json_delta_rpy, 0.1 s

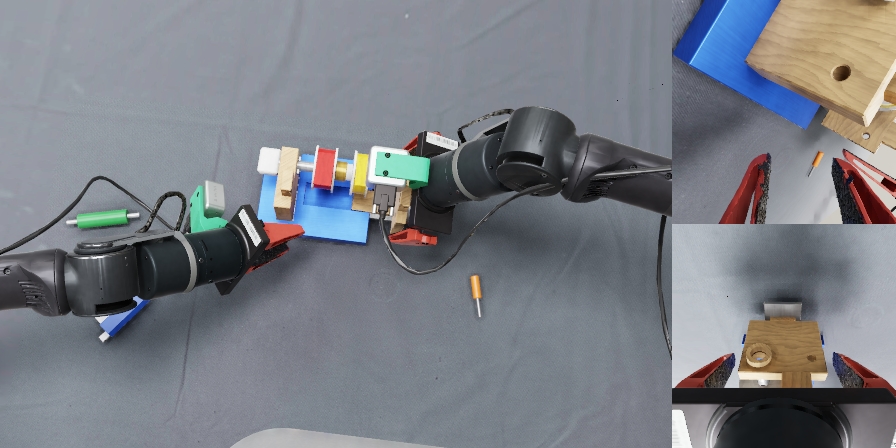R 441 -17 67, 2 48 -88, -100 3 -1, 97. L 371 112 74, 35 -69 -64, 47 -46 76, 33. Camera 206 41 921, 22 2 -97, 9 -100 0

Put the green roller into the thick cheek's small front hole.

{"right": {"position": {"x": 0.6, "y": -3.7, "z": 4.8}, "grip": 1.00}, "left": {"position": {"x": 0.3, "y": 3.2, "z": -0.2}, "rotation": {"roll": 1.0, "pitch": -0.9, "yaw": -0.6}, "grip": 0.33}}
